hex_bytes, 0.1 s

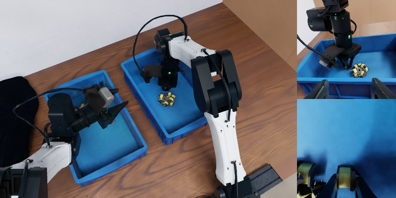R 63 807 563, -7 100 2, 12 -2 99, 15. L -90 644 409, 78 13 61, 59 16 -79, 46. Camera 834, 0 85 53, 100 0 0

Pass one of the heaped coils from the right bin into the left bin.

800800800800800800ABC80080080080080080080C
